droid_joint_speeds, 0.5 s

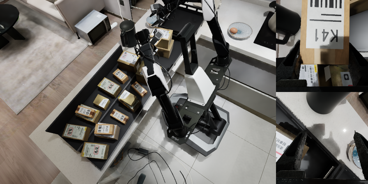R joints 18 104 -125 39 4 -36, 523 -181 226, 66 35 -66, 66 -68 31, 68. L joints -47 97 -112 41 0 63, 384 41 248, 37 -66 -66, -88 -3 -47, 56. Camera -2 564 929, 33 -28 -90, -79 -60 -11

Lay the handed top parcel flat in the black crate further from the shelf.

[0.58, -0.21, 0.00, 0.42, 0.03, -0.66, 0.15, 0.00, 0.00, 0.00, 0.00, 0.00, 0.00, 0.85]
